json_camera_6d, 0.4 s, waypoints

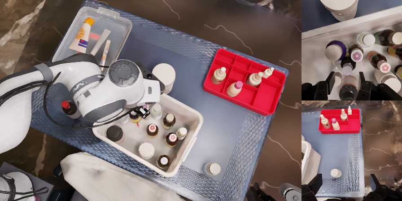R 307 235 681, 18 -20 96, 91 41 -9, 88. L -59 23 950, 1 25 97, 71 68 -18, 48. Camera 1113, 0 -26 -97
{"right": {"position": [0.307, 0.235, 0.681], "rotation": [0.375, -0.891, -0.256, 0.909, 0.407, -0.086], "gripper": 0.088}, "left": {"position": [-0.059, 0.023, 0.950], "rotation": [0.702, -0.691, 0.169, 0.712, 0.679, -0.182], "gripper": 0.048}}

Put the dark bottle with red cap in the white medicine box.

{"right": {"position": [0.307, 0.235, 0.681], "rotation": [0.375, -0.891, -0.256, 0.909, 0.407, -0.086], "gripper": 0.088}, "left": {"position": [-0.133, 0.007, 0.917], "rotation": [0.686, -0.704, 0.184, 0.728, 0.663, -0.175], "gripper": 0.055}}
